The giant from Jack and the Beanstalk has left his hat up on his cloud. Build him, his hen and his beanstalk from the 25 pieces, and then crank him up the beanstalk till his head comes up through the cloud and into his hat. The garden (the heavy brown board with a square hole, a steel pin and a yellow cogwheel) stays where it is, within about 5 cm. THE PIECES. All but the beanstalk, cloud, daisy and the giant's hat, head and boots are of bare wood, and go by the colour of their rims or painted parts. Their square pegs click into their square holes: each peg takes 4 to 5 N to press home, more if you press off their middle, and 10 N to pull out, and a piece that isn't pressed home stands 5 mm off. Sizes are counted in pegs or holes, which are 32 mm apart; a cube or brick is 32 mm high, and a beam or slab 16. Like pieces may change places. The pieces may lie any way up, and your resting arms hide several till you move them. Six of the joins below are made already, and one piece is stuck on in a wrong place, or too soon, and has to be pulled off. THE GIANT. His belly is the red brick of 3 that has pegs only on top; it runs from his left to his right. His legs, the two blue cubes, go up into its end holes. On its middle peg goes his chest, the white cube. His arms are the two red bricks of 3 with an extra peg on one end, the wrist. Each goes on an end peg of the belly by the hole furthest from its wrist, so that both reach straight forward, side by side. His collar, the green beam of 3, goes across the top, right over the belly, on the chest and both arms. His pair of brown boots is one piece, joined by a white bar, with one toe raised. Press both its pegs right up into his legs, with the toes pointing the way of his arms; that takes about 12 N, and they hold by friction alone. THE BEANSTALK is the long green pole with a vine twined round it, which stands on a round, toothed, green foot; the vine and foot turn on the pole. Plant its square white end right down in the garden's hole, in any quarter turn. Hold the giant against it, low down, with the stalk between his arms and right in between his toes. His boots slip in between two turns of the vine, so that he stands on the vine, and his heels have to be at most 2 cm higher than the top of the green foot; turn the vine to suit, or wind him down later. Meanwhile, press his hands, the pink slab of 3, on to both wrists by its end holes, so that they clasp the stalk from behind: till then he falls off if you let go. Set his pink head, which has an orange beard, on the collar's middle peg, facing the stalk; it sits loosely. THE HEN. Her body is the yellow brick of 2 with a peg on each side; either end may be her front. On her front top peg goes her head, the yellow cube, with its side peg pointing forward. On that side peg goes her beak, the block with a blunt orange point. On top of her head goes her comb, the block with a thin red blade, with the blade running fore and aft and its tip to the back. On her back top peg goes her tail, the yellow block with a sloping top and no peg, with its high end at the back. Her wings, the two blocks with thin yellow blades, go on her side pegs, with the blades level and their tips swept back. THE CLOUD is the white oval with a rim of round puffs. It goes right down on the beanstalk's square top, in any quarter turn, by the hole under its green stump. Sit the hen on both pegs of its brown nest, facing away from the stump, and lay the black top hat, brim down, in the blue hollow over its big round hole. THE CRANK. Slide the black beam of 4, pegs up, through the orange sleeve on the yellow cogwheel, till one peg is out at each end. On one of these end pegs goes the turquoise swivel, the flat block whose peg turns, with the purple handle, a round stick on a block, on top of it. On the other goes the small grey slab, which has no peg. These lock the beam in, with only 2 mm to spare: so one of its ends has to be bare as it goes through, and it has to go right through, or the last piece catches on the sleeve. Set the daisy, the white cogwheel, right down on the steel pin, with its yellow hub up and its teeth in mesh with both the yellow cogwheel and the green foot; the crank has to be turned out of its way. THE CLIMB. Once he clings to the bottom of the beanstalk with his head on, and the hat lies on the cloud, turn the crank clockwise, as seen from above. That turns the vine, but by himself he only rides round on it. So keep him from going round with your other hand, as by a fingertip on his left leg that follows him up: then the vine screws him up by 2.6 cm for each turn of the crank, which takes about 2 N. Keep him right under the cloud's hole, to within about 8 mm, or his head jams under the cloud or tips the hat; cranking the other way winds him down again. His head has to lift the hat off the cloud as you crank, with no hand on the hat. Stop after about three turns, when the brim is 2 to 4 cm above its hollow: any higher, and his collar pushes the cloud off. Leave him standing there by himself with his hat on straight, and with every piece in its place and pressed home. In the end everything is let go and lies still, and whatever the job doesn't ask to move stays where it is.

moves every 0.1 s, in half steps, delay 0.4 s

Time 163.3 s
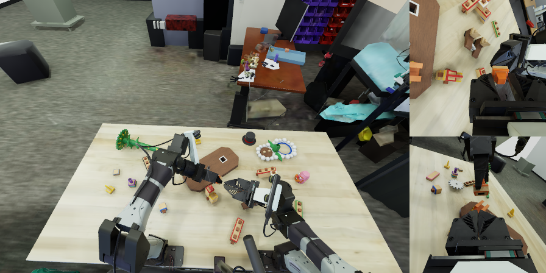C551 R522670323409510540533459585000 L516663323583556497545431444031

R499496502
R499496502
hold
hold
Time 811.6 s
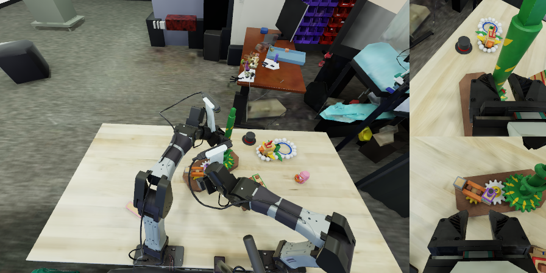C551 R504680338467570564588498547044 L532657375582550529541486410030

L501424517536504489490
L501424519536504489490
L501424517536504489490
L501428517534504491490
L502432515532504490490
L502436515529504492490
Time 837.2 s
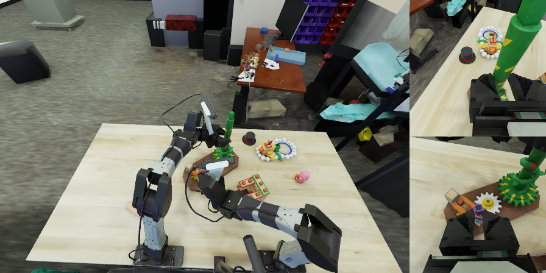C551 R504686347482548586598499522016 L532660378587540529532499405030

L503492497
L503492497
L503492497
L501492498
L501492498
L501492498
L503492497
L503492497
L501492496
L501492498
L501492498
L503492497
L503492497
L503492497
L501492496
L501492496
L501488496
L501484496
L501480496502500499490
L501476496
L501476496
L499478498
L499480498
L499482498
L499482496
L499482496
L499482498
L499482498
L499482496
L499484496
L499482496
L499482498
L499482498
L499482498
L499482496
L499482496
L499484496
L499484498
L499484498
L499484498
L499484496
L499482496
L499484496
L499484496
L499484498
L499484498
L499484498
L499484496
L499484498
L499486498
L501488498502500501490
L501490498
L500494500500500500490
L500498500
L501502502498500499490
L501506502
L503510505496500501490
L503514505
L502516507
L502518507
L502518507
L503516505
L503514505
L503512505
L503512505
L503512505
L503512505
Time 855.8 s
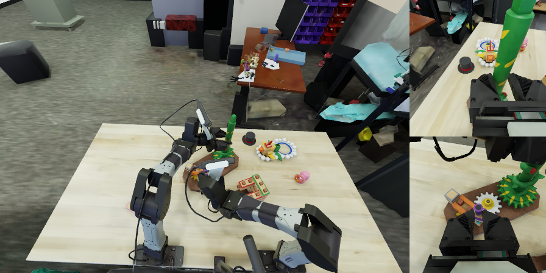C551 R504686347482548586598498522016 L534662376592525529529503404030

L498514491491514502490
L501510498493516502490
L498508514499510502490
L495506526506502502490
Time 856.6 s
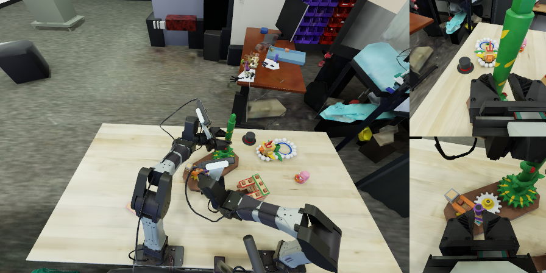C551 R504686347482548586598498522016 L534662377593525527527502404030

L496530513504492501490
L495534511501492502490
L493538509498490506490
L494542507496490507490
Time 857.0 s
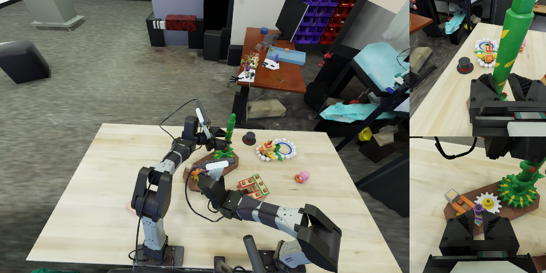C551 R504686347482548586598498522016 L534662377593525526527502404030

L492544506493490509490
L492544508493490509490
L492544508491490510490
L492544508491490510490
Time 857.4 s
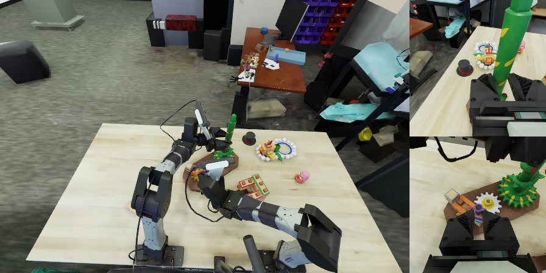C551 R504686347482548586598498522016 L534661377594522526526503403030

L491544510491490510490
L491544510491490510490
L491544510491490510490
L491544510491490510490
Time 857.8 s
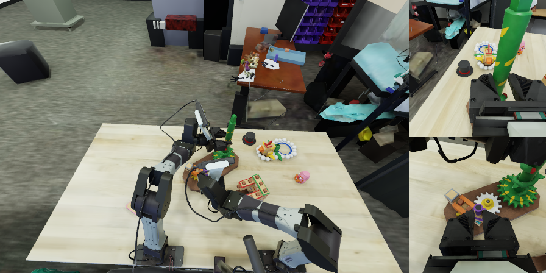C551 R504686347482548586598498522016 L534661376594521526526503403030

L491544510491490510490
L492544508491490510490
L492544508491490510490
L491538510492488508490
L491532510492484506490
L492522506493482502490
L495510503495480496490
L497512495490490497490
L502512486486502498490
L502514486485512500490
L500518484484518500490
L500516492487520501490
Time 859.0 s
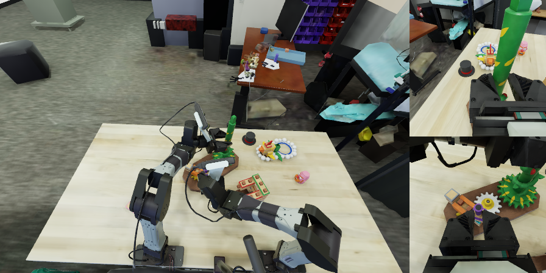C551 R504686347482548586598498522016 L534662376593519530530505405030

L501512496489524501490
L499508512498514501490
L495504524506506502490
L494502528510498501490
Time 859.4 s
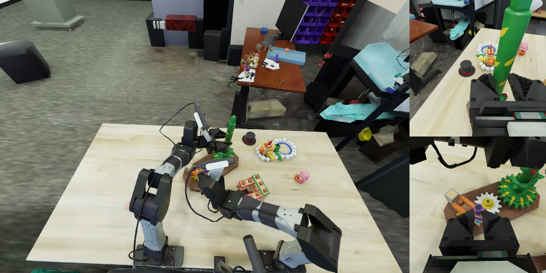C551 R504686347482548586598498522016 L534662376594519529529504404030

L496512522510494501490
L495518517508492500490
L496524515506492502490
L496526515506490502490
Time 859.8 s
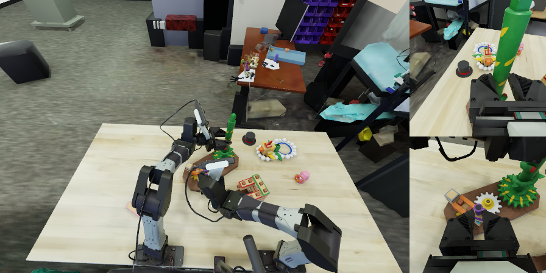C551 R504686347482548586598498522016 L534661377595520524524501403030

L494532513501490504490
L493536510498490506490
L493540509496488507490
L492544506494488507490
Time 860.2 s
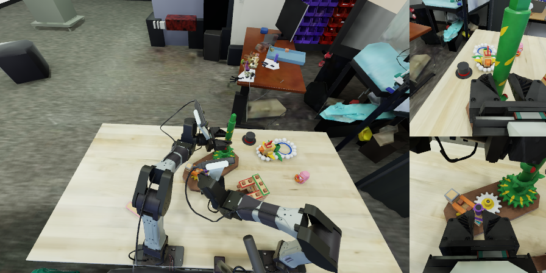C551 R504686347482548586598498522016 L534661377595518524524502403030

L492544508494488507490
L493544510492490508490
L492544512490490507490
L492544512489490509490
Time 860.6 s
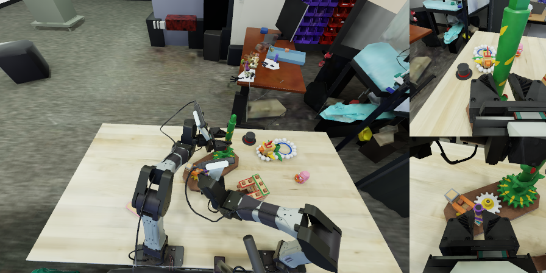C551 R504686347482548586598498522016 L534661376596516524524504403030

L492544512489490509490
L492544512489490509490
L492544512489490509490
L492544512489490509490
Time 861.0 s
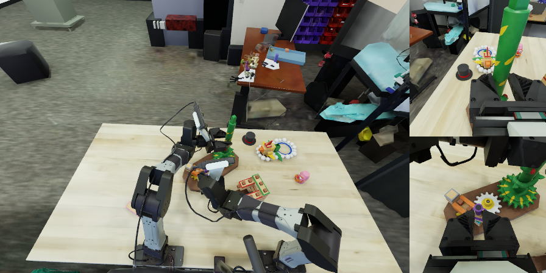C551 R504686347482548586598498522016 L534661376596515524524505403030

L494544513489490509490
L494544513489490509490
L492538514490486507490
L492534514490482506490
L492522512493478502490
L495510511494474498490
L498510501490486497490
L501512490486498498490
L499512487485508500490
L499514487485516500490
L497516487484522500490
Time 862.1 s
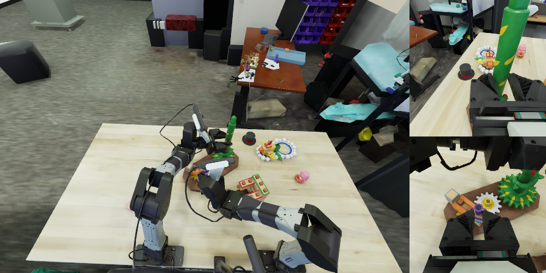C551 R504686347482548586598498522016 L534662375594514529529505404030

L501518482483530501490
L497512495489526501490
L496506507496522501490
L492504521502508499490
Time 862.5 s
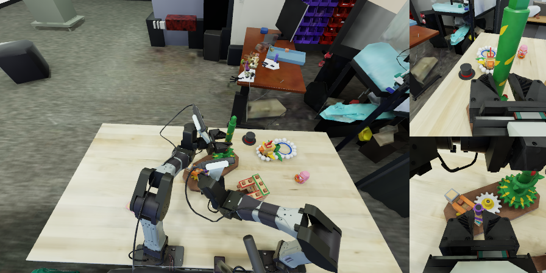C551 R504686347482548586598498522016 L534662376594514530529505405030

L488502530508498500490
L486502527510494501490
L488512521508490500490
L489518518506490500490
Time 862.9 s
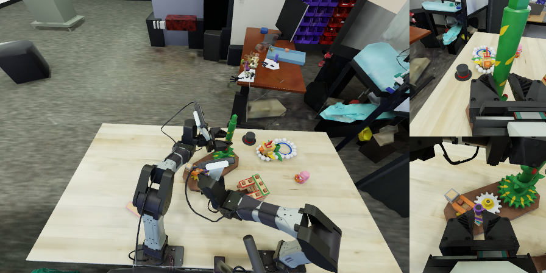C551 R504686347482548586598498522016 L535662377596515522522503402030

L489524516506488500490
L490526514503488503490
L490530512501488504490
L490536512496488505490
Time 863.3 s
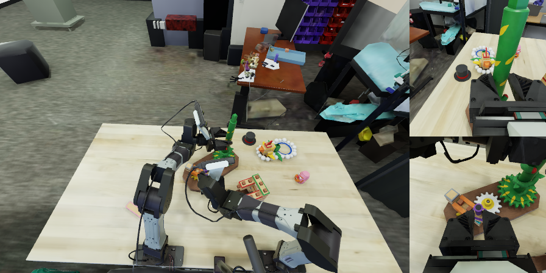C551 R504686347482548586598498522016 L535662377597515521521502402030

L492540508495488505490
L492542508492488506490
L491542510490488507490
L490540514490488507490
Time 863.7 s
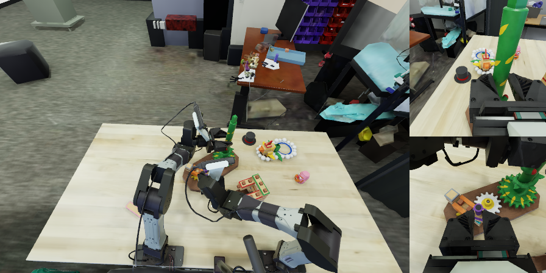C551 R504686347482548586598498522016 L535662376597512521521504402030

L490528514490490506490
L489524511489492503490
L489524511489492503490
L489524511491492504490
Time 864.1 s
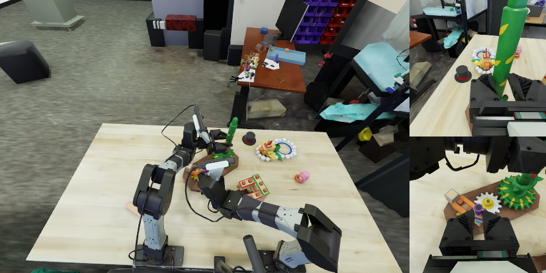C551 R504686347482548586598498522016 L535664375597512523523506403030

L489524511491492504490
L489524511489492503490
L489524511489492503490
L489524511489492503490
L489524511491492504490
L489524511489492503490
L489522511489492503490
L489518511489492503490
L489510509492496500490
L490500507492498498490
L487496509493498496490
L487492509491498493490
L487490511493498494490
L487488509493498494490
L490488507495498496490
L490490506495500496490
L490488506495500496490
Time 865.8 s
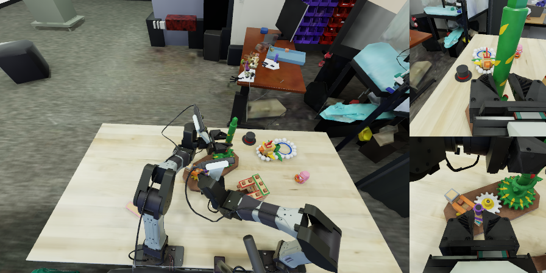C551 R504686347482548586598498522016 L535664376596512524523505403030

L490488506495500496490
L490488506495498496490
L490488506495498496490
L490488506495500496490
L490488506495500496490
L490488506495500496490
L490488506495498496490
L490488506495498496490
L490490506
L490488506
L490488506
L490490506
L490488506
L490488506
L490488506
L490488506
L490488506
L492490506
L493490504
L493490504
L495490503
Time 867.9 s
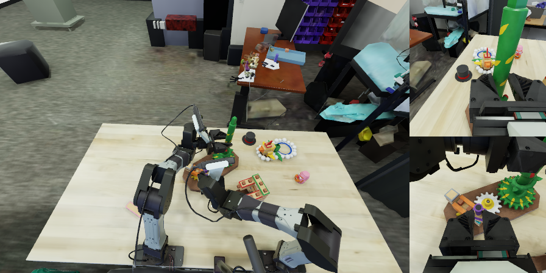C551 R504686347482548586598498522016 L535664376596511524524504403030

L495490503
L496490501
L498490501
L496488501
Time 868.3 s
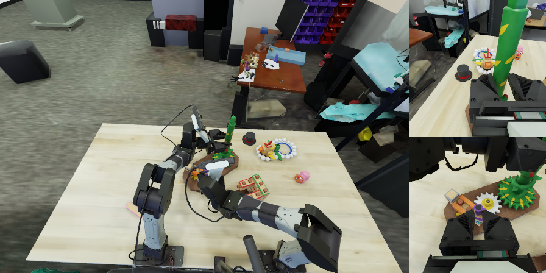C551 R504686347482548586598498522016 L534664377596511524524502403030

L496488501
L496486501499500498490
L496484501
L496484501
L496484501
L496484501
L498484499
L498484499
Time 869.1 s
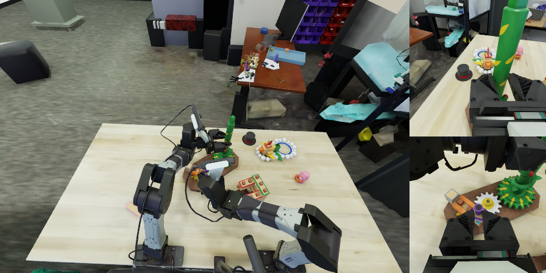C551 R504686347482548586598498522016 L534664377596511525525502403030

L498484499
L498484499
L498484499
L498484499
L498484499
R497500497 L498486499
R494500492 L501486498
R491500489 L501486498
R488500484498500501500 L501486498
R486500484 L501486498
R489500487 L501486498
R492500492 L501486498
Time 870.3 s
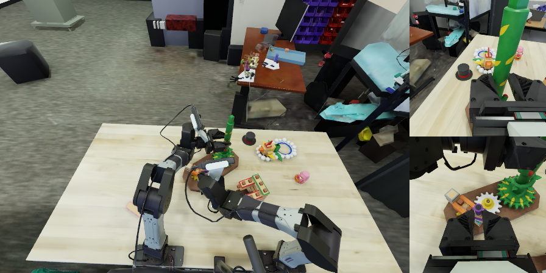C551 R504686347482548586598498522016 L533664377596511525525501403030

R497500497 L501486498
L503486497
L503486497
L503486497
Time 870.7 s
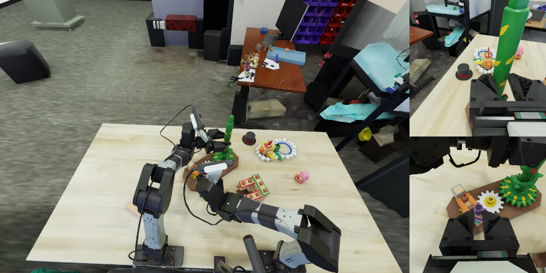C551 R503686344481548586597498522016 L533664377596511525525500403030

L503486497
L503486497
L503486497
L503486497
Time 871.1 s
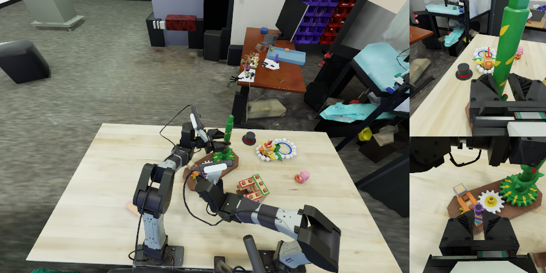C551 R502686344481548586597499522016 L533664377596511525525500403030

L503486497
L503488497
L502490499
L503492497
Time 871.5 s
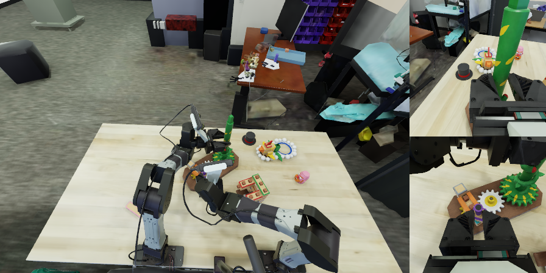C551 R502686344481549585598499522016 L533664377596511525525500403030

L502494499
L502496499505502497490
L502502499
L502506499
L502510499
L502514499
L502520499
L502526499502502499490
L502528499
L503532497
L505532497
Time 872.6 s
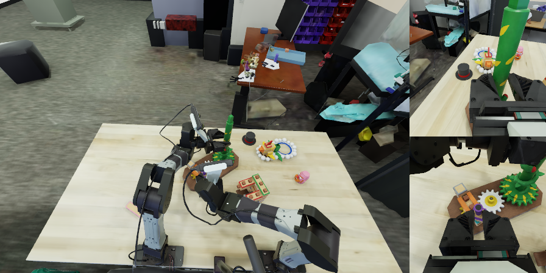C551 R502686344482549585598499522016 L533664377596511525525500403030

L505532497
L505530497
L505530497
L505532495
